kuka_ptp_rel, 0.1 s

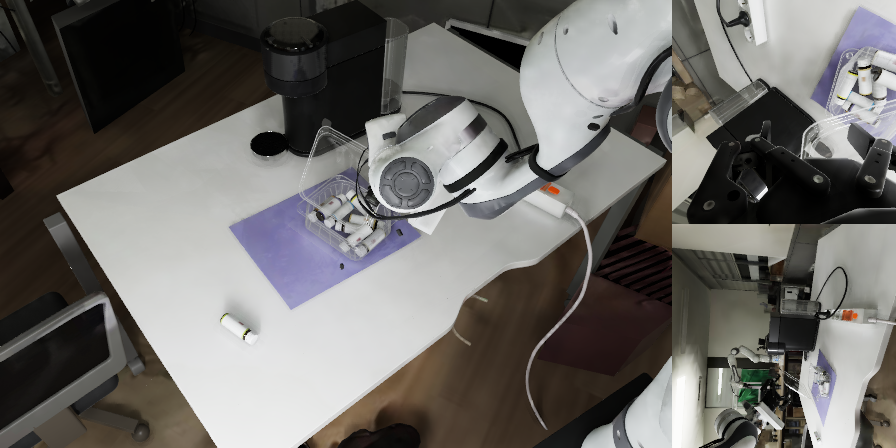R joints 18 8 -8 -135 -99 149 72, 598 43 218, 65 -41 -64, -19 73 -66, 88. Camera -30 518 959, 56 -32 -76, -50 -87 0

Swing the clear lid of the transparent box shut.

PTP_REL {A1 -0.73, A2 1.39, A3 -0.28, A4 0.82, A5 0.39, A6 0.77, A7 -0.33}
GRIP(87.9)
